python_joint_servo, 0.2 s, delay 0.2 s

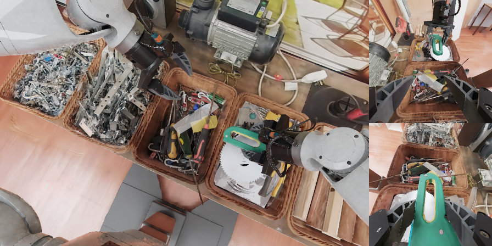R joints -124 61 92 -112 81 -19 32, 381 -146 156, 8 56 -83, 99 2 11, 53. L joints 147 38 -142 -97 -72 14 -54, 421 73 245, 0 -71 -71, -100 0 0, 67. Camera 185 -38 779, 26 12 -96, 41 -91 0
right.servo_j([-2.169, 1.061, 1.613, -1.951, 1.413, -0.333, 0.553])
right.gripper.move(0.053)
left.servo_j([2.559, 0.665, -2.472, -1.695, -1.250, 0.242, -0.938])
left.gripper.move(0.067)

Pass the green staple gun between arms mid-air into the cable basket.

right.servo_j([-2.238, 1.048, 1.548, -1.994, 1.284, -0.350, 0.391])
right.gripper.move(0.012)
left.servo_j([2.520, 0.614, -2.453, -1.673, -1.220, 0.238, -1.014])
left.gripper.move(0.068)
